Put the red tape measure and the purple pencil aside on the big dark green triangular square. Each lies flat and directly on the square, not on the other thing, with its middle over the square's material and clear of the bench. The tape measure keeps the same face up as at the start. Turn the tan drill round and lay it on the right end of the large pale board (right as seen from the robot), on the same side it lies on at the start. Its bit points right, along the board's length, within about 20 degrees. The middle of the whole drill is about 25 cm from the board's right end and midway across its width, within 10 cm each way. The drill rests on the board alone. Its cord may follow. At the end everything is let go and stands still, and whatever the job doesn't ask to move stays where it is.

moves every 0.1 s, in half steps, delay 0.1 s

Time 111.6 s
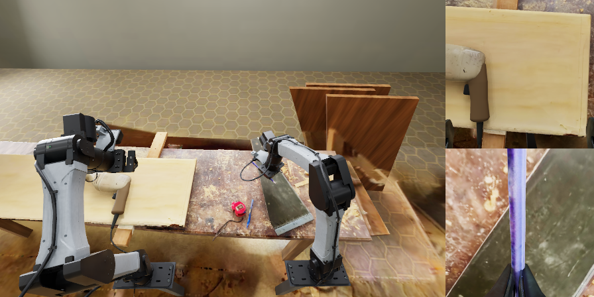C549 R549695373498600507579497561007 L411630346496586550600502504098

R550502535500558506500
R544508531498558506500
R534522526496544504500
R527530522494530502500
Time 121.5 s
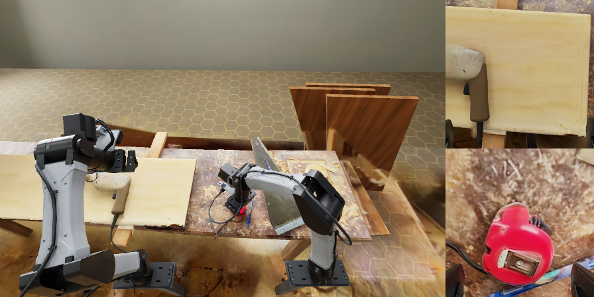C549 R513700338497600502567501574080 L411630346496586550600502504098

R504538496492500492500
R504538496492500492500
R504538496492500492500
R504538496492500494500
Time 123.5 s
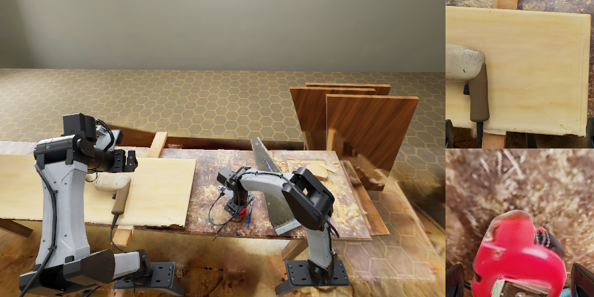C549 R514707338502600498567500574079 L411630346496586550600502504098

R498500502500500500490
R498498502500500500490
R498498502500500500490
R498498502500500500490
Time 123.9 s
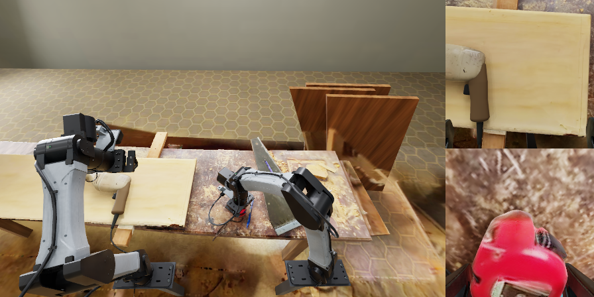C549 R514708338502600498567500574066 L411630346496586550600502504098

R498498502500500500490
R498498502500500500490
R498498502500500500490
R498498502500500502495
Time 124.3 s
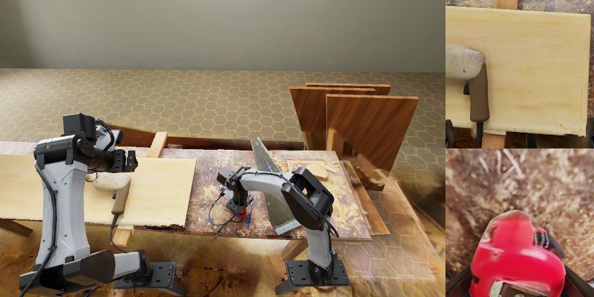C549 R514708338502600498567500574058 L411630346496586550600502504098

R498498502500500502495
R488490505500500502495
R479482509502500502505
R477456511508500508500
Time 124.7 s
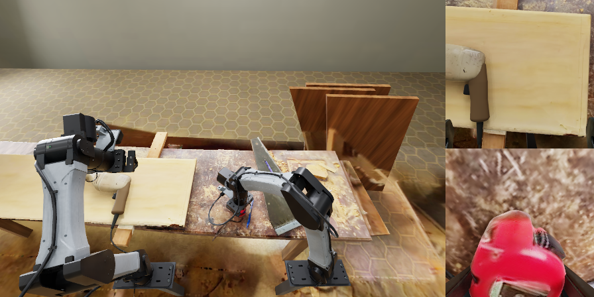C549 R514708338502600498567500574058 L411630346496586550600502504098

R480430507511500513500
R498418506513510517500
R507406512517522521500
R521420513517536519500
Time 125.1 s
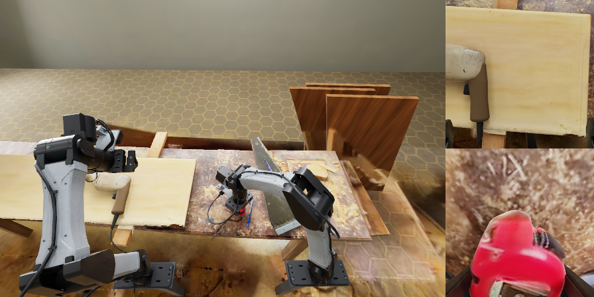C549 R513705338502600498568500574058 L411630346496586550600502504098

R542450505509546513500
R556476501502552508500
R558484504502556506500
R554478507505556510500
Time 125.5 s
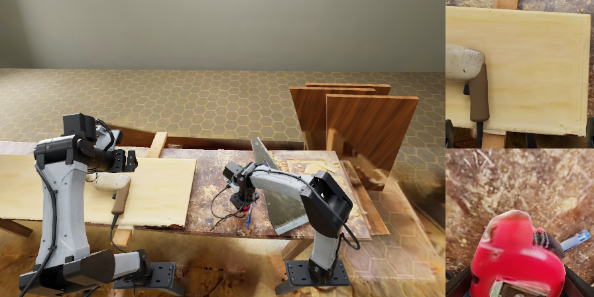C549 R518698338497600502582501557058 L411630346496586550600502504098

R550474507507556510500
R552474507505556510500
R552478507505556510500
R552480507506556508500
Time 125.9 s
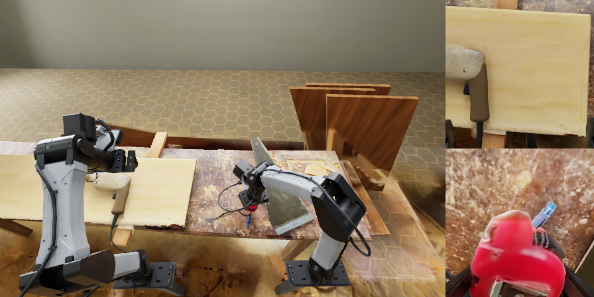C549 R525697339497600503593502537058 L411630346496586550600502504098

R552480505506556508500
R552480505506556508500
R554482507508556508500
R554482507508556508500
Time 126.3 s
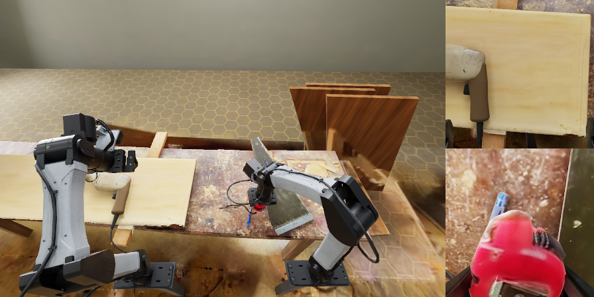C549 R534697339497600504599503510058 L411630346496586550600502504098

R554484505508556508500
R554484505506556508500
R552484505506556508500
R552486505506556506500
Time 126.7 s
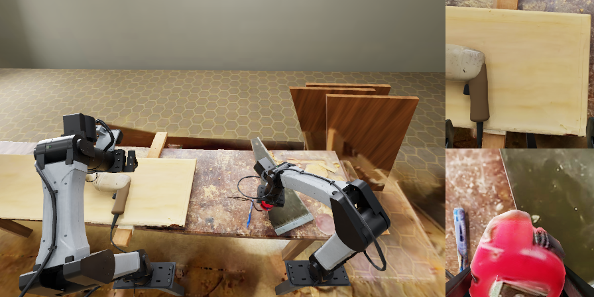C549 R543697340497600505598504478058 L411630346496586550600502504098

R552486503506554506500
R552486503508554506500
R554486503508554506500
R552486503508554506500
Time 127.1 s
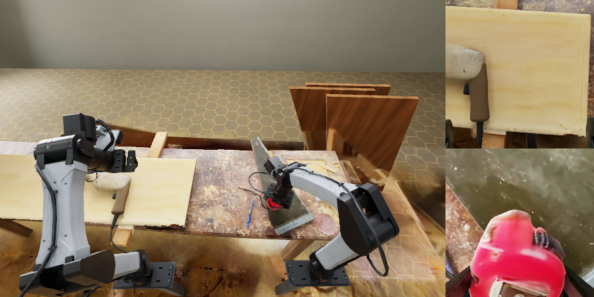C549 R550697341497600505590505456058 L411630346496586550600502504098

R554488503506556506500
R552490503506554506500
R548492503506554506500
R542502501504552504500
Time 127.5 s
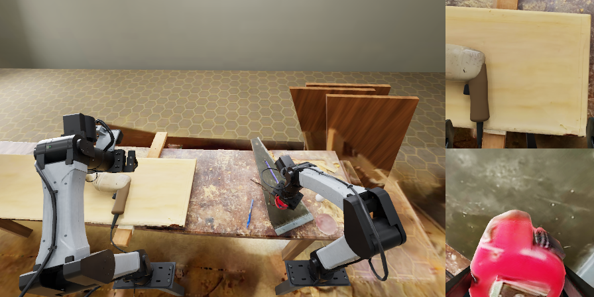C549 R560697342498600506572506430058 L411630346496586550600502504098

R540510500502548504500
R530518500498534502500
R520524497494520500500
R510528495492510500500
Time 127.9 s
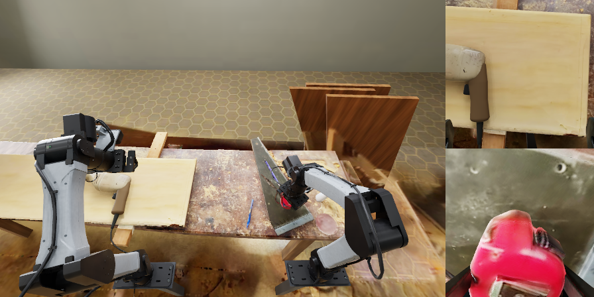C549 R565699342499600506556506417058 L411630346496586550600502504098

R510526495492506500500
R510520497494506500500
R508512496
R506510498
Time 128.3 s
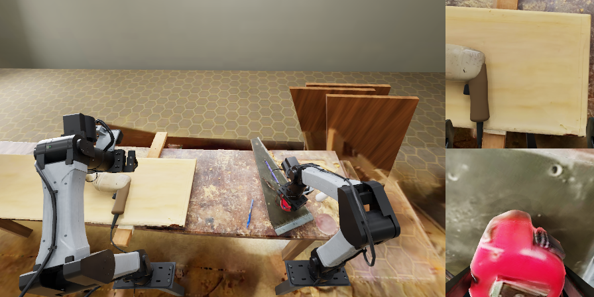C549 R566703342500600501554501416058 L411630346496586550600502504098

R504512500500504500500
R506516496496502500500
R506514494
R506508496
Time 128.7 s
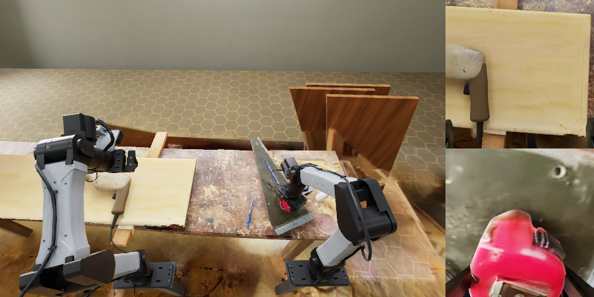C549 R566705342500600498554499416058 L411630346496586550600502504098

R504502498
R504500500
R504500500
R504500500
R504500500
R504500500
R504500498
R504500494
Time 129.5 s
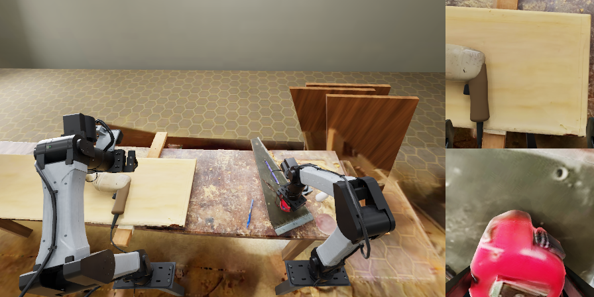C549 R566706342500600498553499415058 L411630346496586550600502504098

R504500494
R504500494
R504500494
R504500494
R504500494
R504500494
R502500496
R502500496
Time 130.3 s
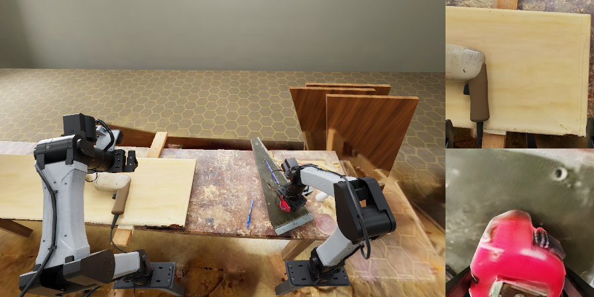C549 R566706342499600499553500415058 L411630346496586550600502504098

R502500496
R502500496
R502500496
R502500496500500498518 L484514507498488494500
R502500498500500500518 L467528512497474488500
R502496502500500500511 L451544517493462484500
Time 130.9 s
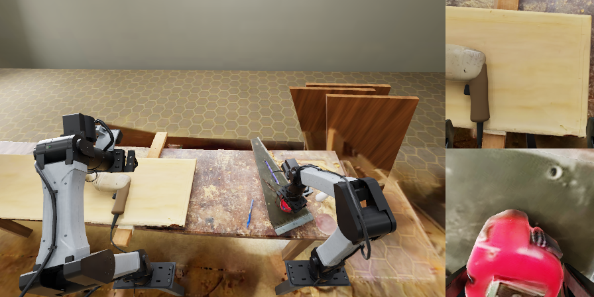C549 R567706341499600498553498415070 L410630346496586550600501506098

R500492508 L447554519489456477500
R499462510512500501500 L447554521491454475500
R497434512520500503500 L449554521493452476500
R499408512522500503500 L457548517493456476500
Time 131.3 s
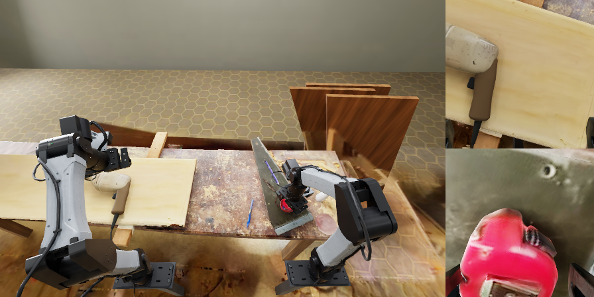C549 R567704341499600499552500415076 L400637349492589546596494528098

R499402512520500503500 L461542514493460478500
R497400520520500503500 L465538514495464480500
R494424530520500503500 L477528509497474484500
R496420526512500501500 L477530509497476484500
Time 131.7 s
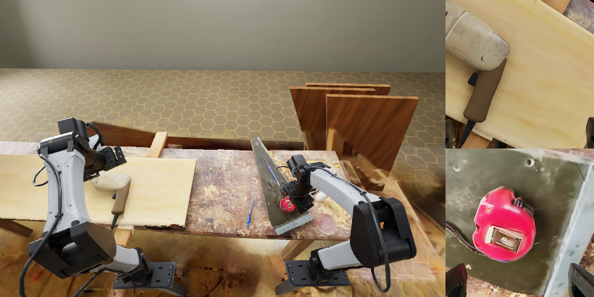C549 R567692339498600506552506415076 L394643352491591541588487547098

R499414514500500500500 L473532510497474484500
R497398516500500500500 L467538512495468484500
R496424526 L477532509495476486500
R497426522504500500500 L476530507497476486500
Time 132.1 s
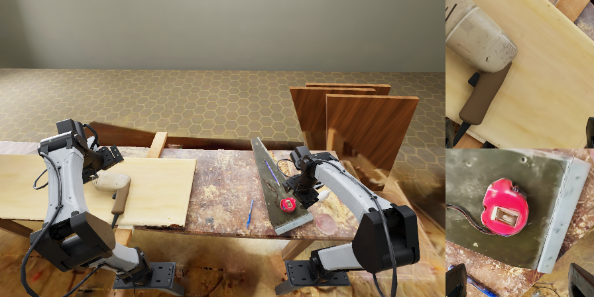C549 R567680338499600502552503415076 L390647354491592539580483557098

R499418510496500500500 L471532508497472486500
R497404512496500498500 L465538512495468484500
R497432520 L475532509495476486500
R497466522 L467534512497470484500
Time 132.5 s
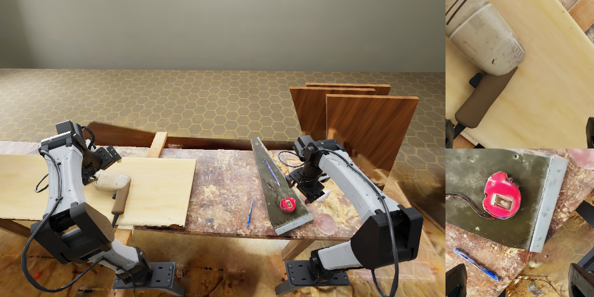C549 R568667336500600498552499415076 L385651355492593535571481568098

R497486518 L457534517499462482500
R497490516 L447542521497454480500
R497488516 L442544525495452478500
R497488516 L442534529499450480500
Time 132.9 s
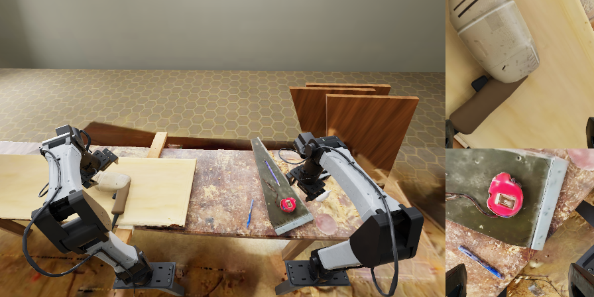C549 R568666337500600498552499415076 L379659357494596529556479580098

R497488516 L440528530501448480500
R497488516 L444530529501448480500
R497488516 L448532529501450480500
R497488516 L465522522501462486500
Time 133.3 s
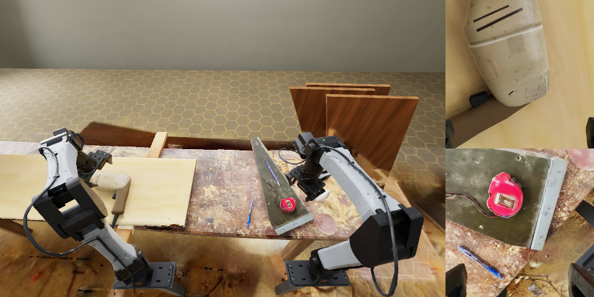C549 R568666337500600498552499415076 L371666360497597525535478591098

R497490512 L475520521502474492500
R498494506 L481518521506484496500
R498496502 L481520519506488496500
L487526511502492496500
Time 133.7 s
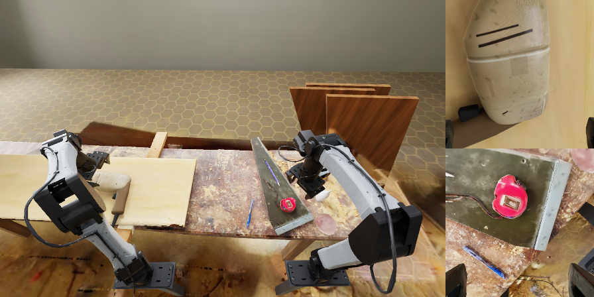C549 R568665339500600500552500415076 L367671364497597525520476595098

L490530505498494494500
L492532502498494494500
L494532502496494494500
L494532500496494494500
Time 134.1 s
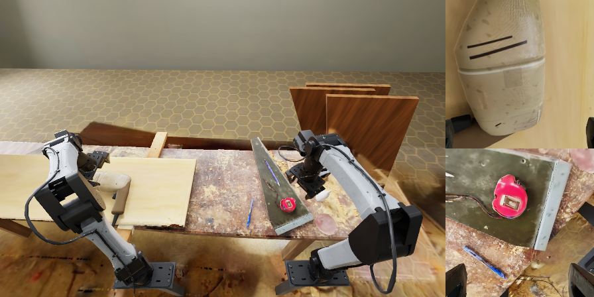C549 R568664339500600500552500415076 L365673366497597526518475595098

L494534500496494494500
L496530498498496494500
L498524494496496494500
L498520494496496494500
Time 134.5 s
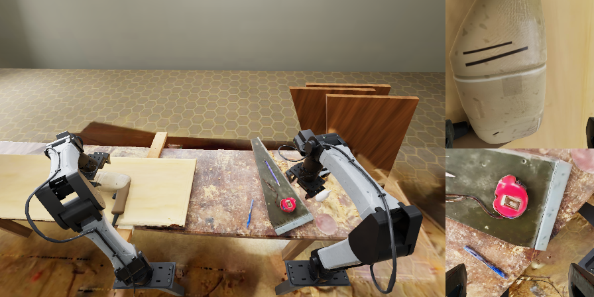C549 R568664339500600500552500415076 L365675366497597526517475595098

L498518494498496496500
L498516494498496496500
L498516494498496496500
L498512494
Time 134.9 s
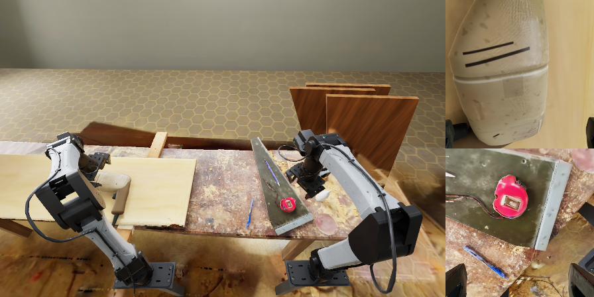C549 R568664339500600500552500415076 L365676366497597525516475596098

L498512494
L498512494
L498512494
L498512494
L498512496
L498508498
L500506500
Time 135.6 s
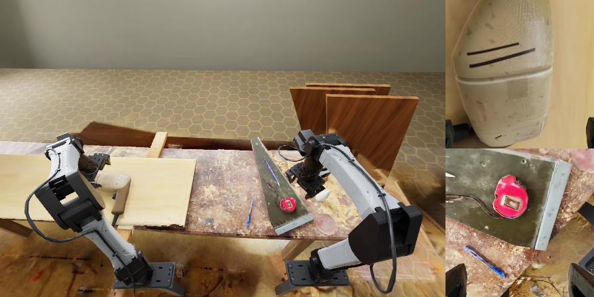C549 R568664339500600500552500415076 L365677366498597525515476596098

L500506500
L500506500
L500506500
L500506500
L500506500
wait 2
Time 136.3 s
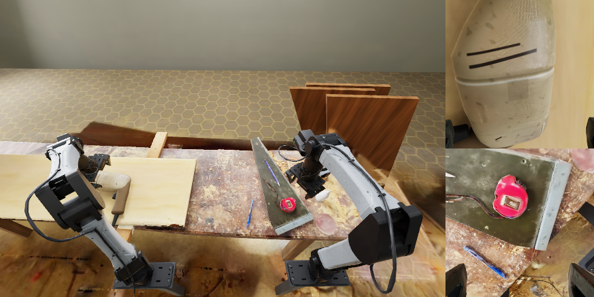C549 R568664339500600500552500415076 L365678366498597525514476596098

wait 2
L496504496498500498500
L494510494
L492510494
L494508494
L492510496498502500500
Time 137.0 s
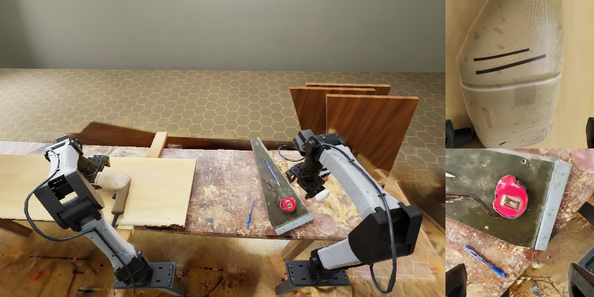C549 R568664339500600500552500415076 L364679365499597524513476596098

L494510496
L494512496496504498500
L494512498
L494510498
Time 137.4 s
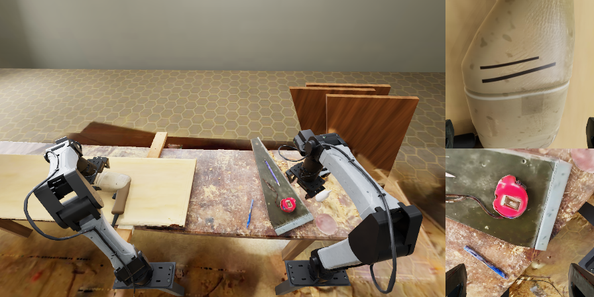C549 R568664339500600500552500415076 L363681364500597523512478597098

L498508500
L500508504498504500500
L502510502
L502512504
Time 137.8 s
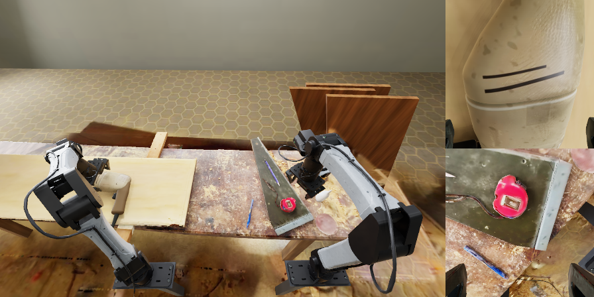C549 R568664339500600500552500415076 L362684364501598522512478597098

L502510506498504500500
L502508506
L504510508
L503508514498504500500
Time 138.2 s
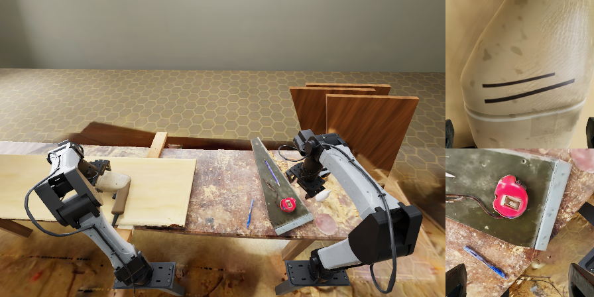C549 R568664339500600500552500415076 L362686364502598520511480597098

L505506514
L503506516
L503498520
L501492522
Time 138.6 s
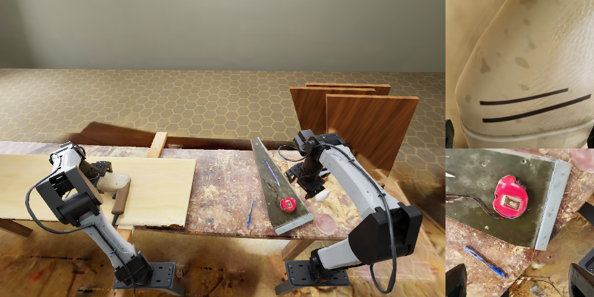C549 R568664339500600500552500415076 L362689364504598518511481598098

L501498522
L501504524
L503504522
L505506518
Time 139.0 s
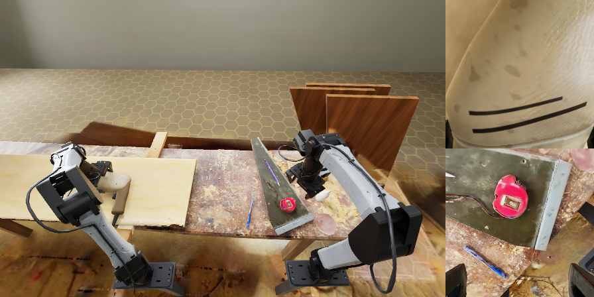C549 R568664339500600500552500415076 L362690365504598520511480597098

L505508516
L507510512
L508512508490504503500
L510514505480504505500
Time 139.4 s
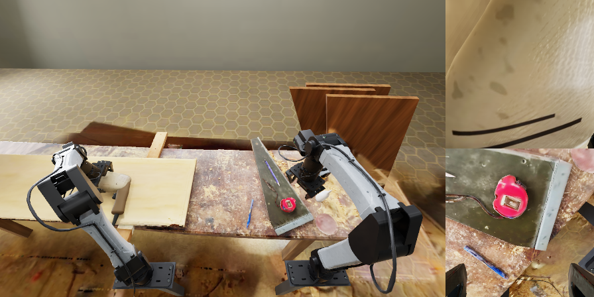C549 R568664339500600500552500415076 L361692367504598520511479597098

L506514506467504508500
L498508504459504514500
L488498505471502516500
L483492509487502517500
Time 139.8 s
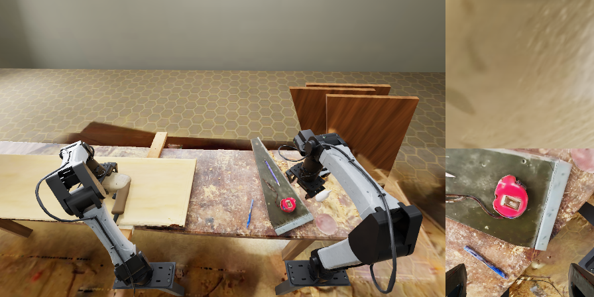C549 R568664339500600500552500415076 L364696366507600503513496599098

L483480511497502514500
L487478511499502512500
L489480511499502510500
L493482510499502510500
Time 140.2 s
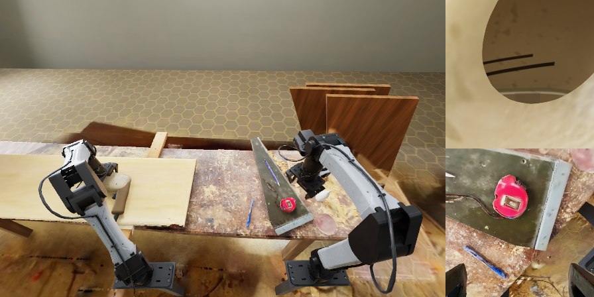C549 R568664339500600500552500415076 L363697366504600499512500599098

L493482512502502508500
L493482512500502508500
L493482512500502508500
L493482512502502508500
L493482512502502508500
L493484510502502508500
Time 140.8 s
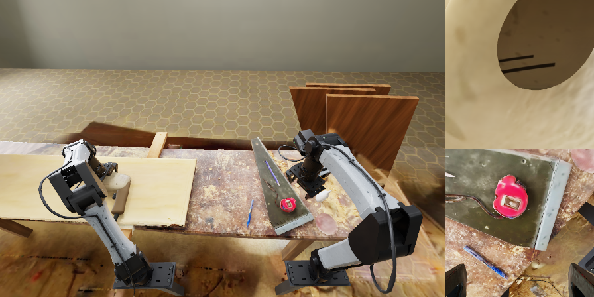C549 R568664339500600500552500415076 L363697366504600499512500599098

L495484510500502508500
L495484510500502508500
L495484510500502508500
L493484510502504508500
L493484512502504508500
L495484510500504508500
L496484508500504508500
L493484510500502508500
L495484510500502508500
L493484512502504508500
L493484512502504508500
L495484510500504508500
L495484510500504508500
L493484510502502508460
L493482512502504508460
L496484506500502508460
L496484506500504508460
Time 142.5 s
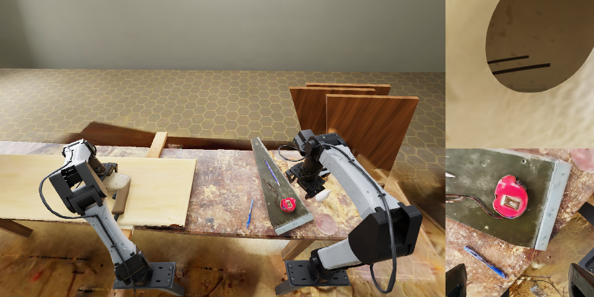C549 R568664339500600500552500415076 L363697366504600500512500599093

L494484506500502508460
L496458506500502508490
L498434506500502508490
L500422506500518508490
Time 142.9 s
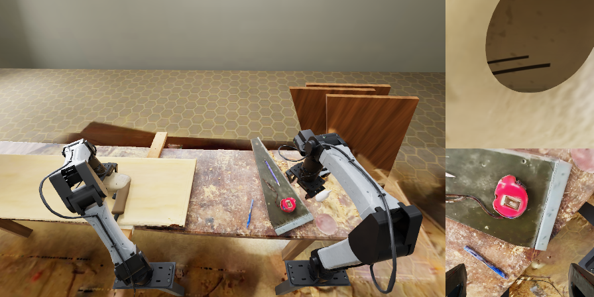C549 R568664339500600500552500415076 L363697366504600499512501599093

L501412510505534512490
L501404520513550515490
L502394528517558517490
L508392531519564517490
